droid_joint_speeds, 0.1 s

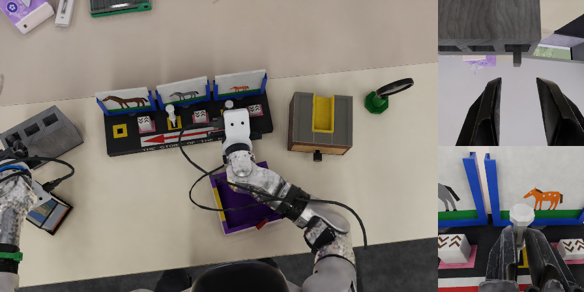R joints -43 -24 46 3 55 18 -53, 405 -41 69, 94 4 -34, 4 -100 -2, 10. L joints -63 104 -65 2 58 -24 -25, 332 379 172, 69 33 -64, -43 90 -1, 30. Camera 70 17 958, 28 -3 -96, -11 -99 0

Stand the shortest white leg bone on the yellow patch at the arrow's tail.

[-0.03, 0.01, -0.02, 0.02, 0.00, 0.04, -0.02, 0.66, 0.00, 0.00, 0.00, 0.00, 0.00, 0.00, 0.00, 0.62]
